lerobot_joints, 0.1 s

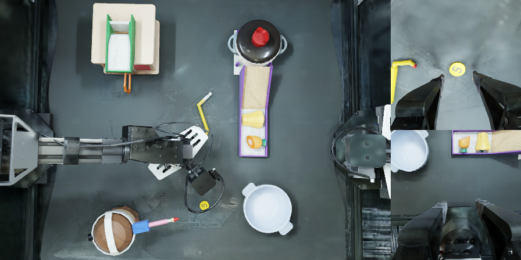R joints 0 -50 37 0 82 1, -5 -296 253, -1 34 -94, 100 0 -1, 36. L joints 0 25 8 0 58 47, 0 41 26, 0 0 -100, -66 75 0, 38. Camera -3 1 854, 6 -1 -100, 0 -100 1
{"right_j1.pos": -0.3, "right_j2.pos": -50.1, "right_j3.pos": 37.0, "right_j4.pos": 0.4, "right_j5.pos": 82.2, "right_j6.pos": 0.8, "right_grip.pos": 59, "left_j1.pos": -0.3, "left_j2.pos": 25.0, "left_j3.pos": 7.6, "left_j4.pos": -0.4, "left_j5.pos": 57.9, "left_j6.pos": 47.2, "left_grip.pos": 63}

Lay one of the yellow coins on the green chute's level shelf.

{"right_j1.pos": -0.3, "right_j2.pos": -50.1, "right_j3.pos": 37.0, "right_j4.pos": 0.4, "right_j5.pos": 82.2, "right_j6.pos": 0.8, "right_grip.pos": 58, "left_j1.pos": 0.1, "left_j2.pos": 26.5, "left_j3.pos": 9.1, "left_j4.pos": -0.4, "left_j5.pos": 54.5, "left_j6.pos": 46.8, "left_grip.pos": 63}
